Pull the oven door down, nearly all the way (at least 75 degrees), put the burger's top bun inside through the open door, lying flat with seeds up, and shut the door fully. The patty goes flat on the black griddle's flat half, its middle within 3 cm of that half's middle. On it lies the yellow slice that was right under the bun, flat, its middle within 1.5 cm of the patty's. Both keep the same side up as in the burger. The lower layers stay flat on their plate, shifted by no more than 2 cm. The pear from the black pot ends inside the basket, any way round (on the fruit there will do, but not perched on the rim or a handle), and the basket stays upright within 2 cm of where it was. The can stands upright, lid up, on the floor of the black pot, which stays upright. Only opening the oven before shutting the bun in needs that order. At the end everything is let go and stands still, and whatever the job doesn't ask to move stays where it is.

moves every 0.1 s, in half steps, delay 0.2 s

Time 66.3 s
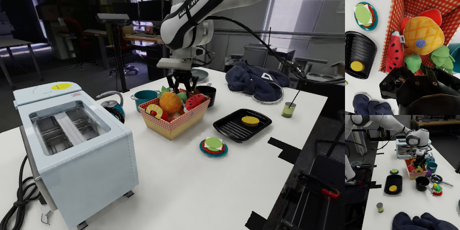C531 R510589431502600499410502543048e573483337

R498486506
R499486504
R499490502
R500494500
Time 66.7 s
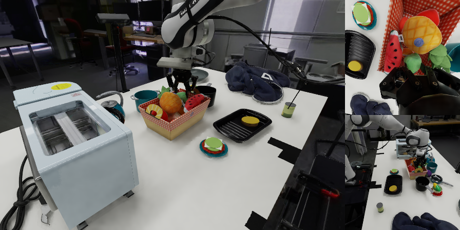C531 R509588432500600499409500542048e574482338

hold
hold
hold
hold
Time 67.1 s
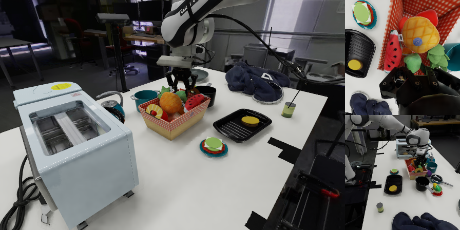C531 R509587432500600500409500541048e574482338

hold
hold
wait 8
R500500500500502500515
R500500500500502500515
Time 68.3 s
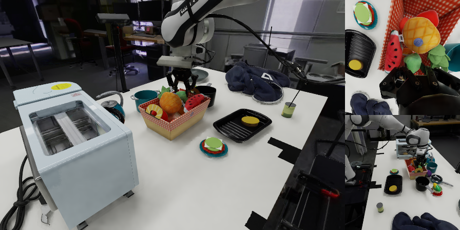C531 R509587432500600500409501541048e574482338

R500500500500502500515
R500500500500502500508
hold
hold
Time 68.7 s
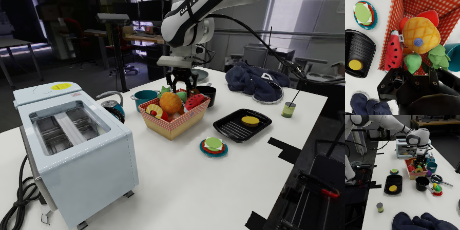C531 R509587432501600500409501541063e574482338

hold
hold
hold
hold
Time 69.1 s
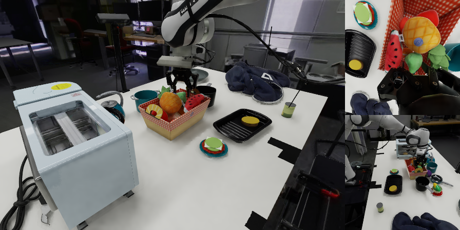C531 R510587432501600500409501542062e574482338

hold
R500488497
R501476496
R502444494
R502416494
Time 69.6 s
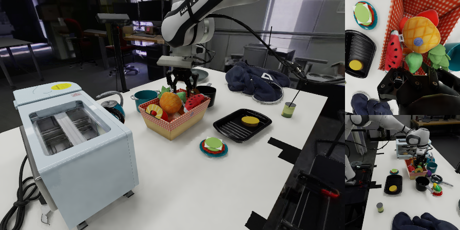C531 R510587432501600500409501542062e575482338

R511398496500496500500
R521392499
R561418500496486499500
R598448502493478499500
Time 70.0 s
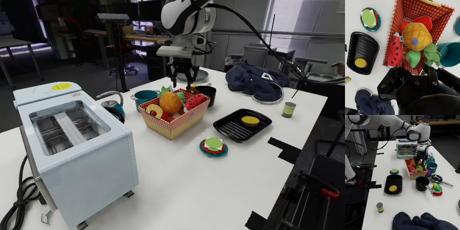C531 R510576432500600499409500542062e576479337

R640476502487468500500
R671496498484462500500
R683500493484458500500
R685500487483456502500
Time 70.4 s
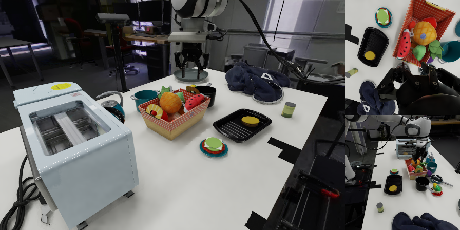C531 R522568434501600495406503535062e582473335

R682496482483456502500
R678496479483456502500
R674496481485456503505
R673496483485456503505
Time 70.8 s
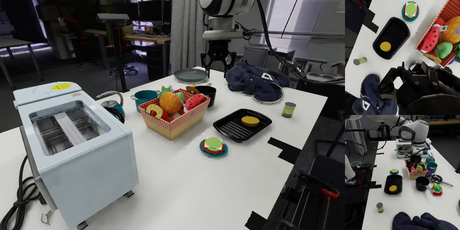C531 R550568435503599486402505517062e592468336

R673496485485454503505
R675496487486454502500
R674498488486454502500
R672498490485456503500
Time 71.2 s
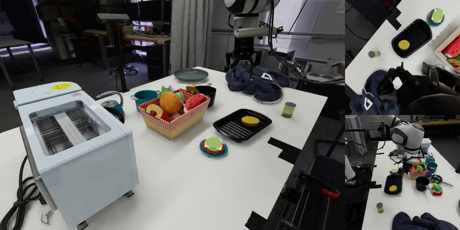C531 R577568434506597479400505497068e600465337

R670498490485456503500
R670498493485456503500
R665504496486456502500
R659510500486456502500
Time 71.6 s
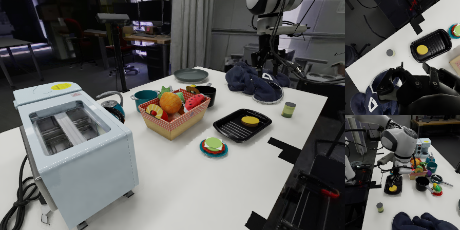C531 R604567434510595472402504478068e607465339

R626538503487462500500
R596566505489468501500
R549594509493478499500
R520612513497484500500
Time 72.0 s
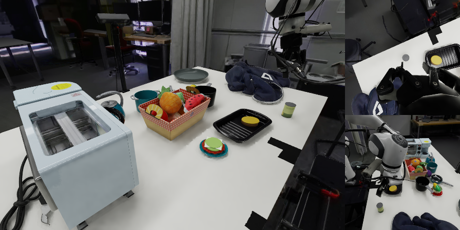C531 R628568432514593467407501462068e612465341

R502602517501486498500
R495584516503488500500
R495556516504490501500
R496534515506492502500
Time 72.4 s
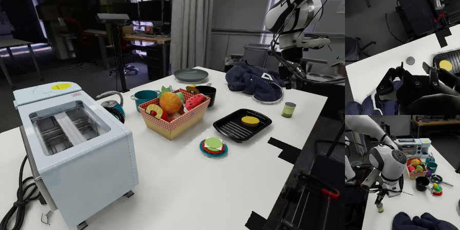C531 R632581432517592464409500458068e612470346

R496520515506492502500
R494512513506492505500
R496512512505492504500
R496512512505492504500
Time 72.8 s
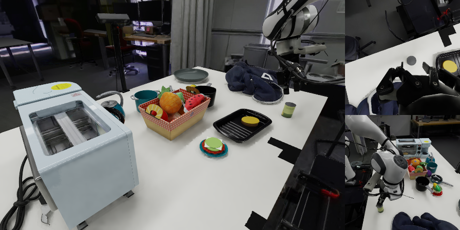C531 R632586432518591464410500457068e611472348

R496512512505492504500
R495512509505494504500
R499510504
R502506501
hold
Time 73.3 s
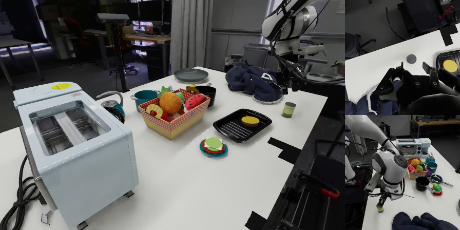C531 R631587433518592466411500454068e611472348

hold
hold
hold
hold
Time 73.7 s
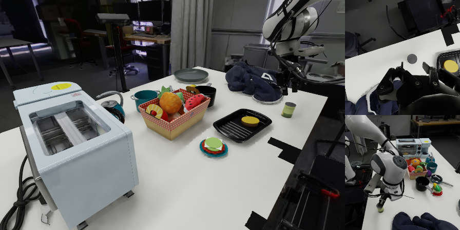C531 R632588433517593466411500454068e612472348

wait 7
R499510494
R499522492
R502552481
R504578473
R507582469
R508576471
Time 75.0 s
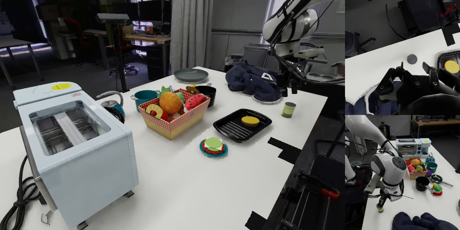C531 R632590432517593467411500454068e612472348

R508556481
R504538488
R504522495
R503514500
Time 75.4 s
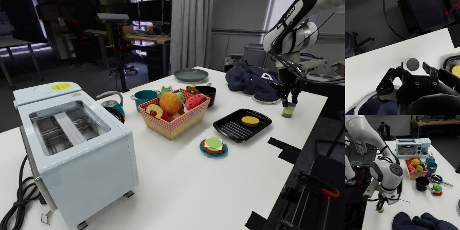C531 R633600428517593466412500453068e611473349

R502512501
R502510501
R502510501
R499510502
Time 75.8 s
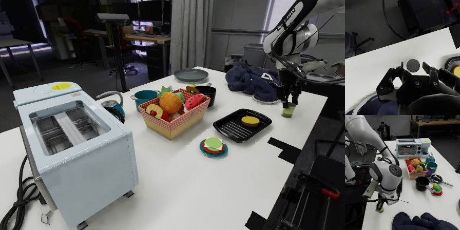C531 R633601428517593467412500453068e611473349

R499508502
R497504503
hold
R497498503
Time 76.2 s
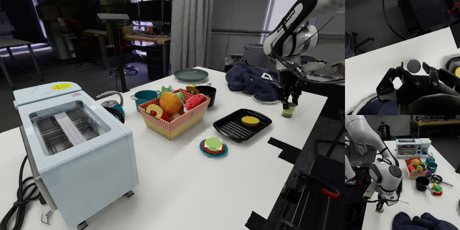C531 R633602427517593467411500453068e611474350

R497498503
R497498503
R497498503
hold
hold
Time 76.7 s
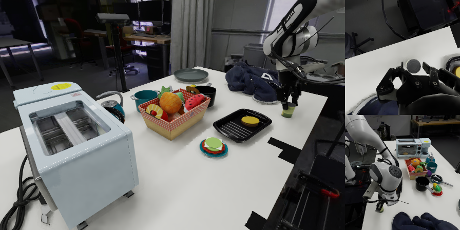C531 R633602427517593467411500454068e611474350

hold
hold
hold
R501500498498500499460
R501500498498500499460
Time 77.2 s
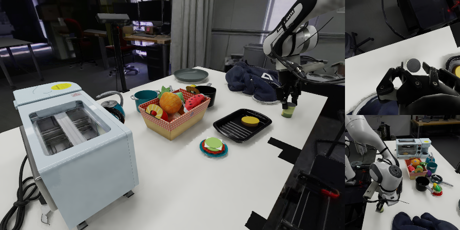C531 R633602428517593467411500454068e611474350

R501500498498500499460
R501500498500500500460
R501498498500500500460
R501500498500500500460
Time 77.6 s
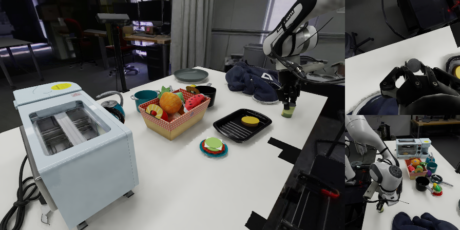C531 R633602428517593467411500454045e611474350

R501500498500500500460
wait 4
R498488499
R496478502
R491446505
R486416512
R476374517
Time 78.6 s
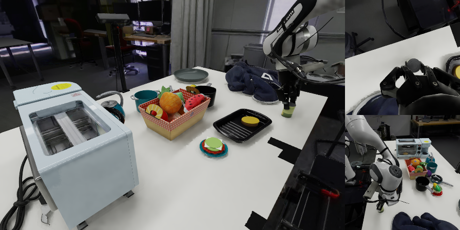C531 R633602428517593467411500454045e611474349

R470344522498502499490
R449348526500514497490
R433364529500528497490
R409412527500544497490
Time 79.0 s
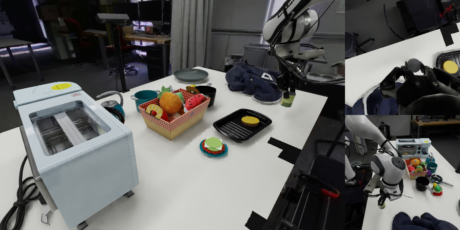C531 R630587432516593466410499456045e611471347

R392452529498558499490
R380482532498568499490
R376500536497572497490
R373506539497574497490
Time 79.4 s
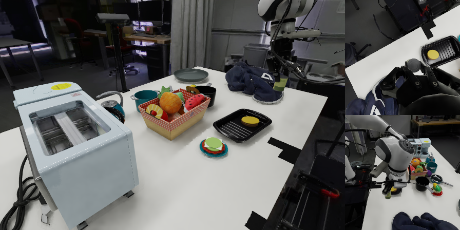C531 R616572436507593465403499477044e610470346

R375504541495576496490
R375500541495576496490
R375496541497576497490
R373494539497576497490
